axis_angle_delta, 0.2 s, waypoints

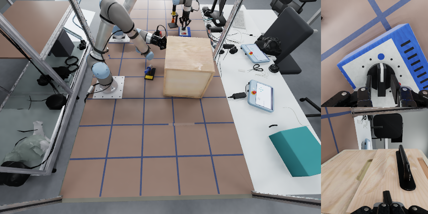R 543 -101 220, 92 -34 -17, 16 -6 99, 0. L 736 405 90, 0 -1 -100, 84 -54 0, 31. Camera 424 -1124 996, 2 48 -88, 100 -2 2

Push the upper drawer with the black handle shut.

right position: 0.0 -0.4 0.0; rotation: -0.16 -0.36 0.92 0.1
left position: 0.1 0.1 -0.6; rotation: 0.02 0.54 0.84 0.9; gripper: 3.2
